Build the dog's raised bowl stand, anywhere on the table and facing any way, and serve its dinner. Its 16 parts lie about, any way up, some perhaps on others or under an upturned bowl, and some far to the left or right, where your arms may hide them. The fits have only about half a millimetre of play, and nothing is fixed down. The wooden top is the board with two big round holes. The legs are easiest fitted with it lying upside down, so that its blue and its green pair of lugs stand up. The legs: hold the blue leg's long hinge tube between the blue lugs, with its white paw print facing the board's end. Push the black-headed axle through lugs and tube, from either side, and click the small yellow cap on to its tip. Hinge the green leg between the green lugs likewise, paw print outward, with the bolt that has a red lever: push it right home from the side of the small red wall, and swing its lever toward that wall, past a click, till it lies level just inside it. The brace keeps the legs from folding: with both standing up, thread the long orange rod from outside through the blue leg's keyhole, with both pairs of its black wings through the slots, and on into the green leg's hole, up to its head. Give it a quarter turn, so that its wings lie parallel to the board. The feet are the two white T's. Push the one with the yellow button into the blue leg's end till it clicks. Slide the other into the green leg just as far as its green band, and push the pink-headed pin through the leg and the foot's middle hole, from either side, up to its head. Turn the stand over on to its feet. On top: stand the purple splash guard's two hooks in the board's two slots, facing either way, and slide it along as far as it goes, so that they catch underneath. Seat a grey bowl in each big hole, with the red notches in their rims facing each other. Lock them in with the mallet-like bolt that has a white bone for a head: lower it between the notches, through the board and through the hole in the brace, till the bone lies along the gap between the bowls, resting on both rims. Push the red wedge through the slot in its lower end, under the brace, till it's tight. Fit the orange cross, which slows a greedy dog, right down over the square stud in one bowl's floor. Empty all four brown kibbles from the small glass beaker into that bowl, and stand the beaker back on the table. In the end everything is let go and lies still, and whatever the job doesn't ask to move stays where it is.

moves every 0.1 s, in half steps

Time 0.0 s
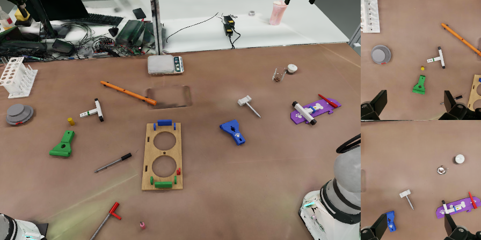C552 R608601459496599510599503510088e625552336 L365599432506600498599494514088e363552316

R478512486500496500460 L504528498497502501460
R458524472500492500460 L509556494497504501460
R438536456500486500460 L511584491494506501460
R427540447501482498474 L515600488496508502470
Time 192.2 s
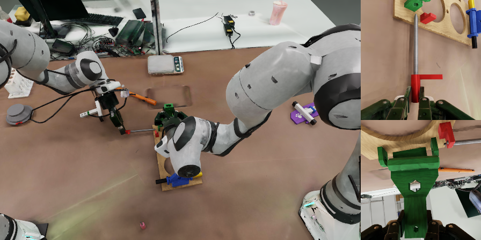C552 R489682409480531593402485484035e575570330 L439709397537571440512433427015e381580352

R509500501
R513500502
R516500501500502500490
R517500499
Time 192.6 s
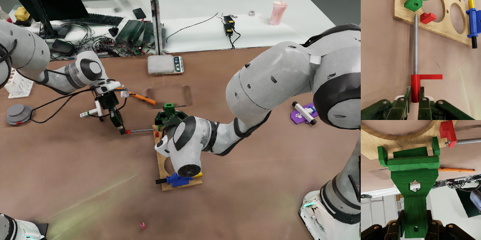C552 R489682409480531593402485484035e575570330 L439709397537571440512433427015e381580352

R520500499
R517500497502500494490
R512500496501500491490
R508502496503500485490
R503504495503500481490
R502510494504502479490
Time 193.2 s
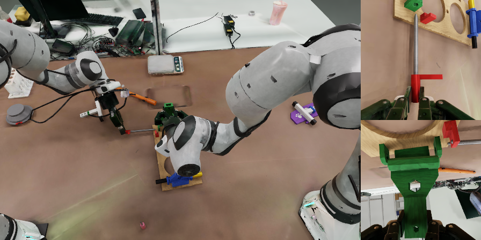C552 R489682409480530593402488483035e575570330 L439709397537571440512433427015e381580352

R501516496504504479490
R501522498502504482490
R503530499501506488490
R506532499498508492490
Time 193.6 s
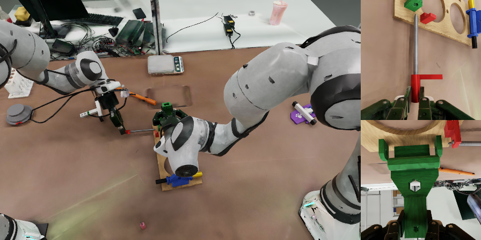C552 R487681410480529594402495481035e574571330 L439709397537571440512433427015e381580352

R507536500497508493490
R508540498497508493490
R508540498496506492490
R509542497496506492490
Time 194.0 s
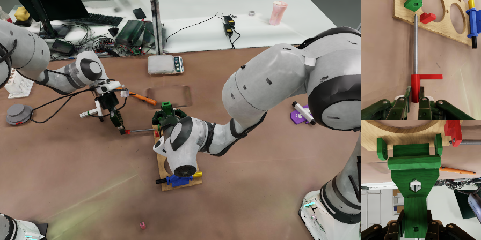C552 R486682411481528594402495482035e573571330 L439709397537571440512433427015e381580352

R509542494496506492490
R509542494496506492490
R509542494494506494490
R509542494494506494490
R507542493493506493490
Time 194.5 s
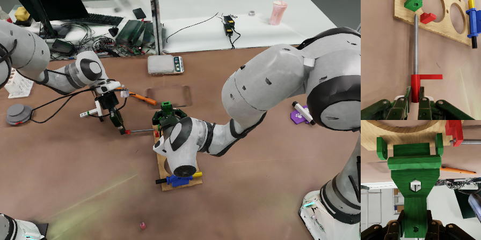C552 R486682411481527594402495482034e573572331 L439709397537571440512433427015e381580352

R507542493493506493490
R508542491493506493490
R508542491493506493490
R506524494496504495490
R505508496497504498490
R504492498498502499490
R500476500500500500490
R505476496501502506490
R511476491501504510490
R517480485501504513490
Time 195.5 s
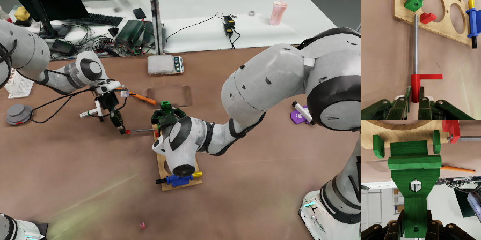C552 R486681411481527594402493482034e573572331 L439709397537571440512433427015e381580352

R522480481501506517490
R524478478502506516490
R526480479502504511490
R527480482503504507490
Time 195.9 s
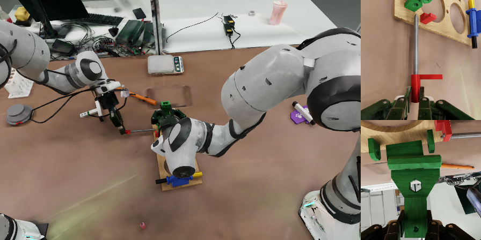C552 R486681410481526595402488484034e573572330 L439709397537571440512433427015e381580352

R527480484504502505490
R526480486
R524480485
R523480487
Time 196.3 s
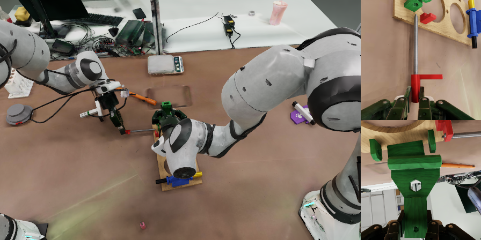C552 R486681410481526595402487484034e573572330 L439709397537571440512433427015e381580352

R520480487
R515484491
R511488495
R506494502
